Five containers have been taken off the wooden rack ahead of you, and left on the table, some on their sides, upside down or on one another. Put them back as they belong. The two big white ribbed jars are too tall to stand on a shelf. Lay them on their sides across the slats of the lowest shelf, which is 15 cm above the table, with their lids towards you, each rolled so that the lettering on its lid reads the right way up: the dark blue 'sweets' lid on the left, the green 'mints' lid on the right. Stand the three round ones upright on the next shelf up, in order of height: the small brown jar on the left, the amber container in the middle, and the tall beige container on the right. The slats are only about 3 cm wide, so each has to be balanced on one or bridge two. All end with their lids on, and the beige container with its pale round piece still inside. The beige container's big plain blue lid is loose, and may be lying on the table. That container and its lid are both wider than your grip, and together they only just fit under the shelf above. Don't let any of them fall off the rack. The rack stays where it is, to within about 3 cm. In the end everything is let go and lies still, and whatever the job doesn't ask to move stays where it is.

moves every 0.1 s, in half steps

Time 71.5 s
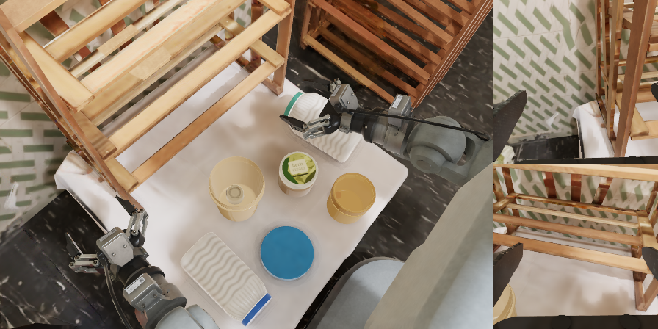C566 R517695372418528550551498586101e656668285 L426688310435526572575503567101e539685190

R519508520499492501500 L530512497
R539516541499482501500 L556524494
R557526562503472500500e550468588 L593542495500508497500e539468439
R558528564501466501500e546466604 L610548494499512499500e534458423
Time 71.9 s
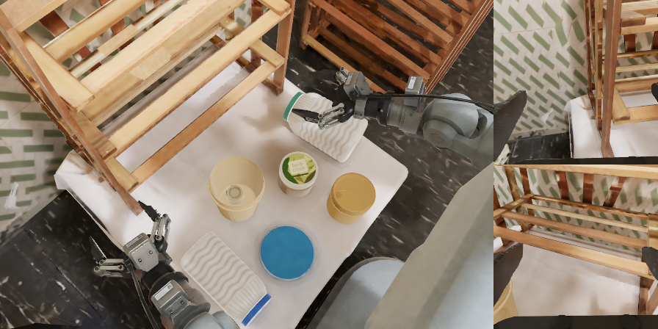C566 R523696378409526534535500594101e662664295 L439692309437525573576503565101e545681184

R560532565500474500500 L621556494497518497500
R555530561499482499500 L626558498498522496500
R530518535500492497500 L622558497499524499500
R512506519 L623560498497526497500e508456443
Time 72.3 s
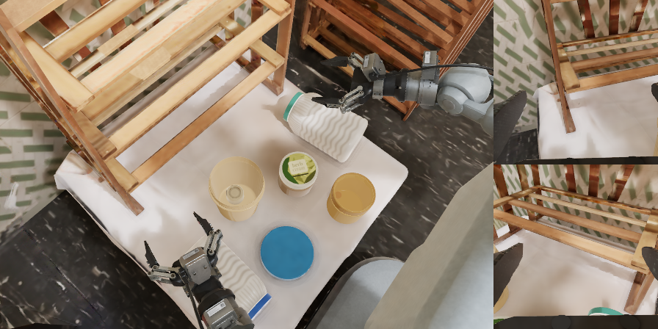C566 R532701387406526523524501597101e666661307 L463702308449525582585503552101e551673171

L622566499496530496500e494460446
L622562502496534499500
L619564502496534499500
L621564504497536497500
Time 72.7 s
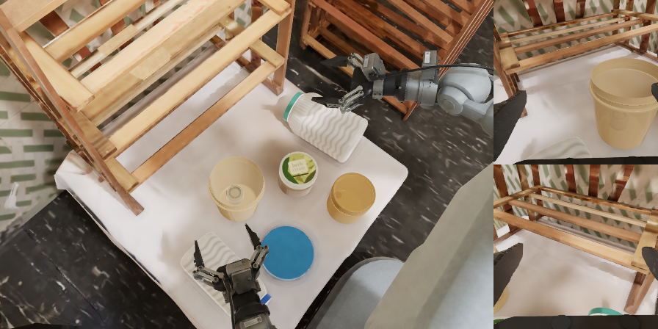C566 R532701387406526523524500597101e666661307 L488714309470527592595503530101e549667163

L619564505497538497500
L616566505497538497500
L614564511497538497500
L614566514496538499500
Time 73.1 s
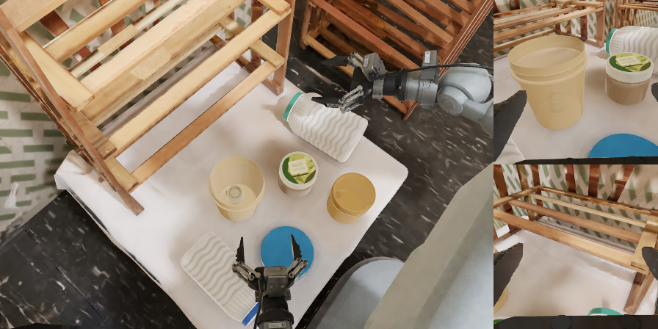C566 R532700387406526523524500597101e666661307 L512726310497529596600502503101e543667163

L613564516497538500500
L611564517499538499500
L607568521499534499500
L608568527499532499500
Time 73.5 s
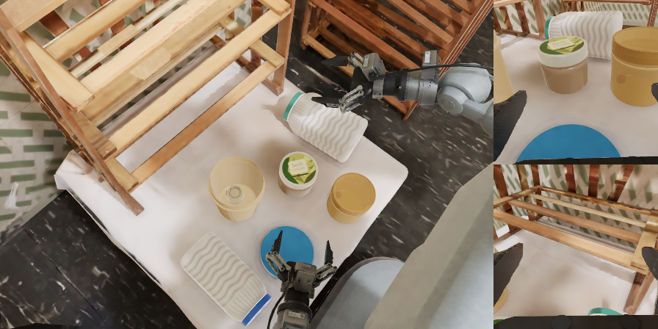C566 R532700387406526523524500597101e666661307 L535739313522530593597502476101e538673169

L605568530497526497500
L596568531499522499500
L579556529499514499500
L559548524499508499500
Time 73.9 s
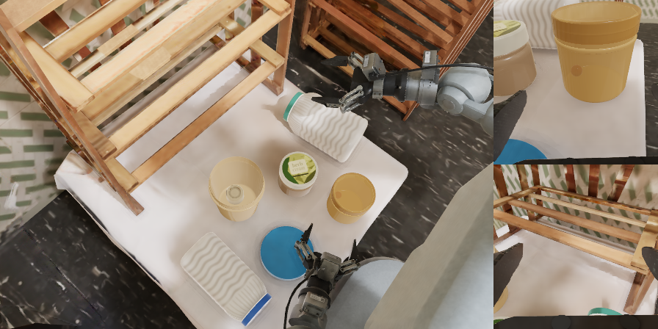C566 R532700387406526523524500597101e666661307 L553751319535531589593501464101e539679179

L530524514
L509510502
hold
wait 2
L510508525
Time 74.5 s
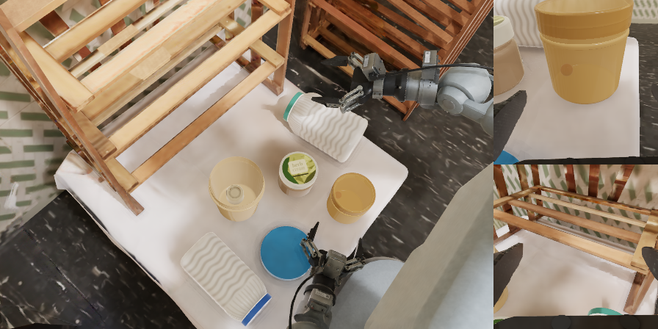C566 R532700387406526523524500597101e666661307 L555754320536531588593500463101e540681182

L521516549
L533518568
L533522568
L527520557e487520550
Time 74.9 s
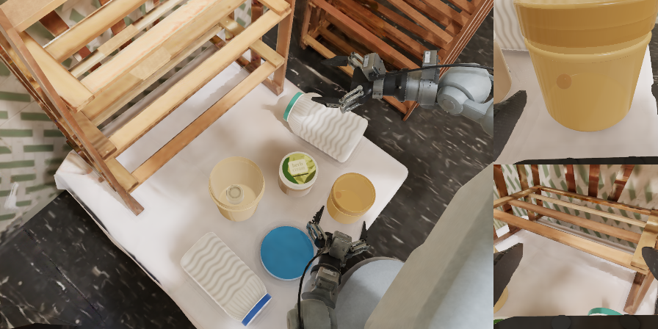C566 R532700387406526523524500597101e666661307 L560757333535530589593500463101e542685193

L522516547e477516541
L519516536
L517510532
L511506518500500500460
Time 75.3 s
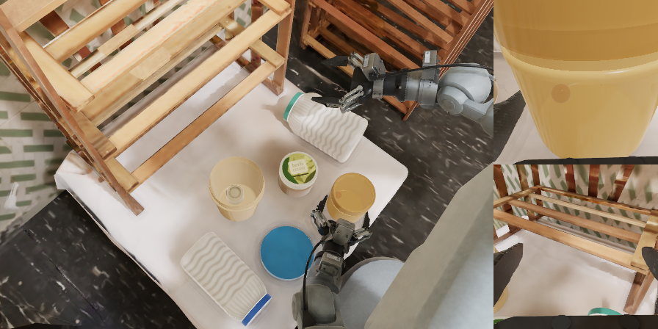C566 R532700387406526523524500597101e666661307 L563760340535531588593500463099e539688199

L505502507499500501460e486502504
L501502501499500501460e486500498
L501502499500500500460
L501500499500500500460
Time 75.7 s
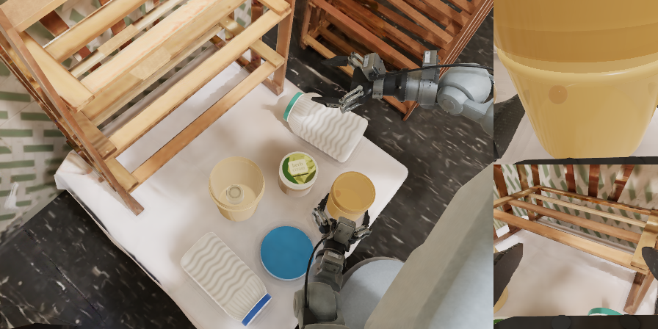C566 R532700387406526523524500597101e666661307 L564760341535531589593501463096e538688199

hold
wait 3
L490470502500500503490
L479438505502500507490
L460398512511496518490
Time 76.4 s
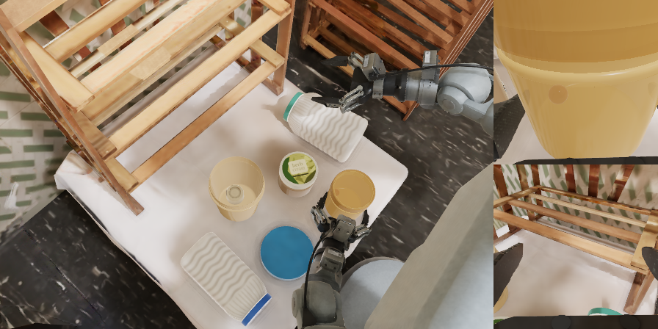C566 R532700387406526523524500597101e666661307 L561753340533533588593505463096e537686195

L443376516516492530490e470482446
L430370515520484529490e473480449
L431368513525482523490
L428378514525476511490
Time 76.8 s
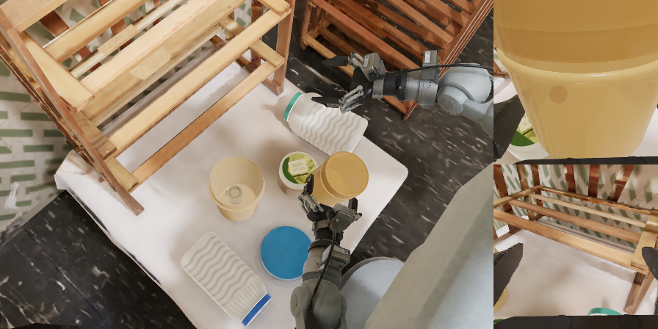C566 R532700387406526523524500597101e666661307 L547730343516525595594526477096e534683186

L417386514523472502490
L413388516522470493490
L409390517519468488490
L407392519518468484490
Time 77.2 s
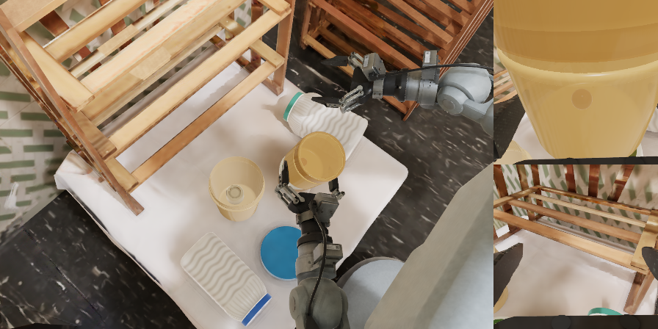C566 R532700387406526523524500597101e666661307 L529709346496512599597523501096e537682183

Re499502499 L445430513511480488490e494502503
Re499502499 L480472504506494497490e466500499
Re499500501 L503494503e459500498
L462456512505486491490
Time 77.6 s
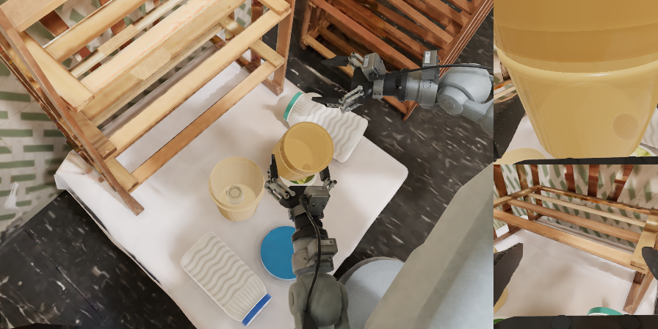C566 R532701387407526524525500597101e666661307 L523703347489510599598518509096e534682183

Re499500501 L464456510505486491490e489504506
Re499500501 L485466508506494497490e472502504
Re499500501 L501494501e460498499
L462456512504488490490
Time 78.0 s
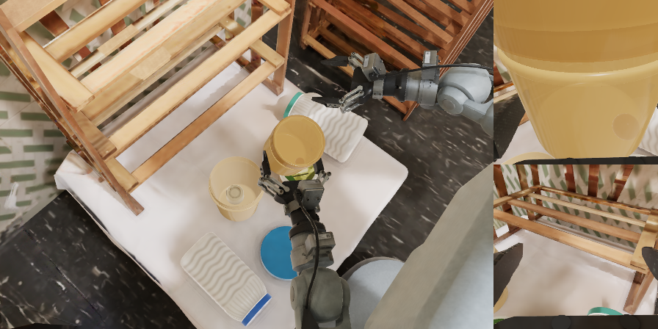C566 R532701387406526524525500597101e666661307 L518699348483510598598514516096e530682184

Re499500501 L461456513504488490490e491506513
Re499500501 L481464509507494498490e476502508
Re500500500 L499492501e465498503
L462460512502486489490
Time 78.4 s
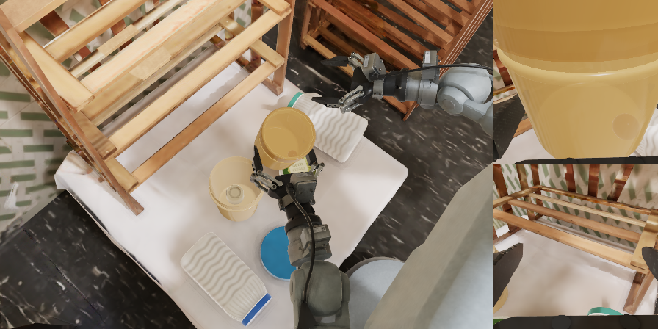C566 R532701387406526524525500597101e666661307 L513694350477509597597509522096e526683186

Re500500500 L461458513502486489490e492508517
Re500500500 L483460509508494497490e474502511
L457460515501486490490
Re500500500 L460466515498488490490e493510526
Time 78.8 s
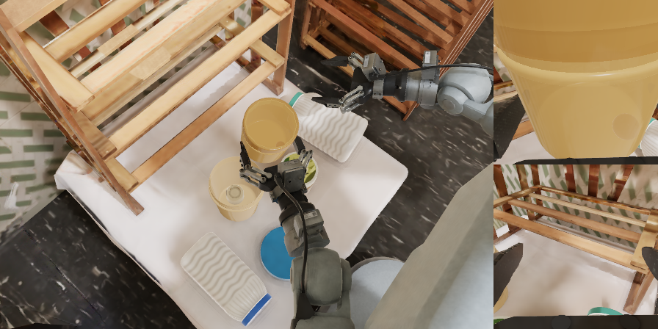C566 R532701387406526524525500597101e666661307 L506688352469511594595503531096e525684191

L436428523504480487490
L406438536491472483490
L388418552489468482490
L387434565485472492490e467522640
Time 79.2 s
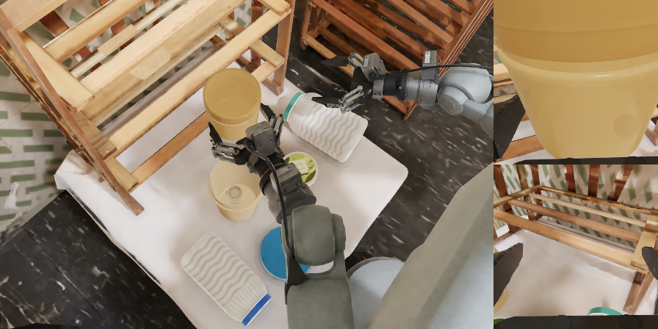C566 R532701387406526524525500597101e666661307 L488678360454525585587496549096e527689207

L393456576483478498490e437506645
L417474574487490502490
L442480567496496502490
L466496534
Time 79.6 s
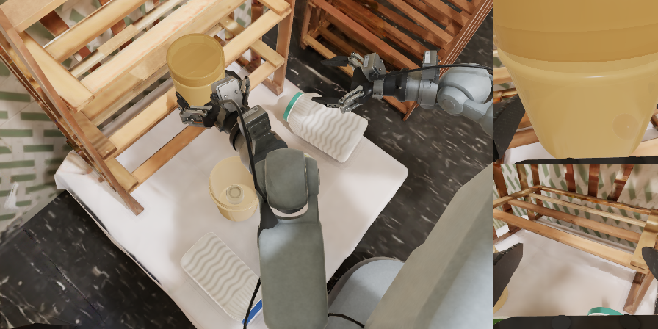C566 R532701387406526524525500597101e666661307 L473674373447531579583501555096e518689228

L489496512e472494510
L497496500e477496498
L497492503
L502494504
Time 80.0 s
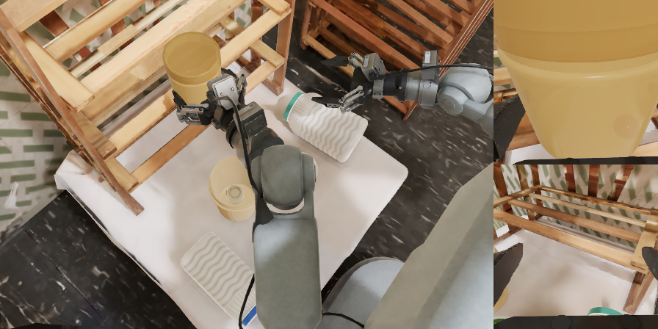C566 R532701387406526524525500597101e666661307 L472674374447532579583501556096e515688229

L502494504
hold
hold
hold
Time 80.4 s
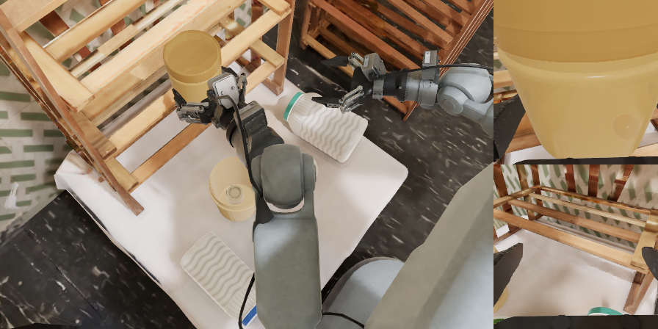C566 R532701387406526524525500597101e666661307 L472674374447531579583501555096e515688230

hold
L493496520
L482494541
L469496553e448480545
L459502554e434474543
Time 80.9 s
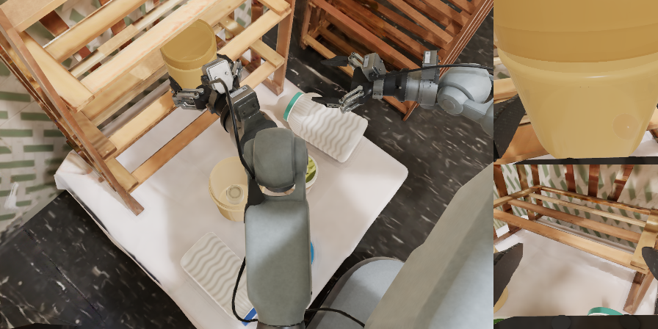C566 R532701387406526524525500597101e666661307 L469673382448531579583499555096e510686236

L457502553
L463506550
L475510537e456476525
L478512521e450476511
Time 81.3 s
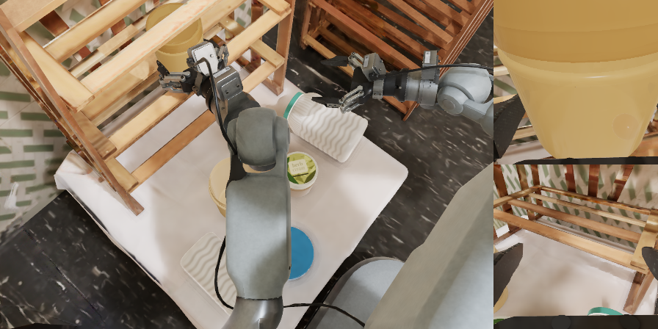C566 R532701387406526524525500597101e666661307 L463674391448531579583499555096e501682243

L489514509
L496518502
L499514499e478492494
L497508497e478492494
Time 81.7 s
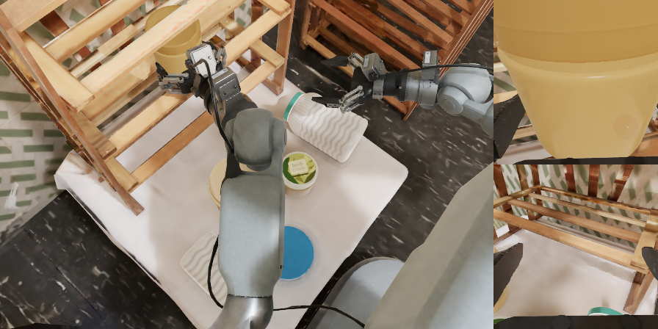C566 R532701387406526524525500597101e666661307 L462677392447531579583500555096e497680243

hold
hold
L499500499501500501514
L499502499501500501505
